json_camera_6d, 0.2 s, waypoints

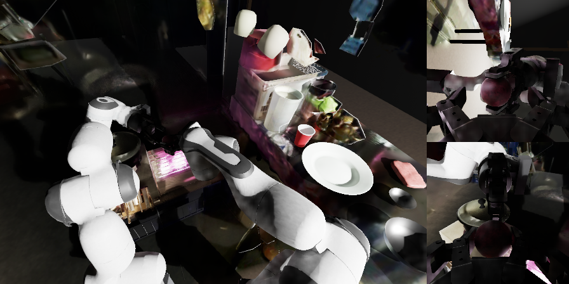R -196 -5 826, -83 -10 55, 48 -61 62, 46. L -216 -22 833, 87 47 -15, 21 -63 -75, 85. Camera 1114, 3 -70 -71
{"right": {"position": [-0.196, -0.005, 0.826], "rotation": [-0.277, -0.783, -0.557, 0.483, -0.615, 0.624], "gripper": 0.046}, "left": {"position": [-0.216, -0.022, 0.833], "rotation": [0.445, -0.617, 0.648, 0.213, -0.630, -0.747], "gripper": 0.085}}

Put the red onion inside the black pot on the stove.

{"right": {"position": [-0.196, -0.005, 0.827], "rotation": [-0.277, -0.783, -0.557, 0.482, -0.614, 0.624], "gripper": 0.006}, "left": {"position": [-0.201, -0.009, 0.826], "rotation": [0.435, -0.627, 0.646, 0.211, -0.626, -0.750], "gripper": 0.085}}
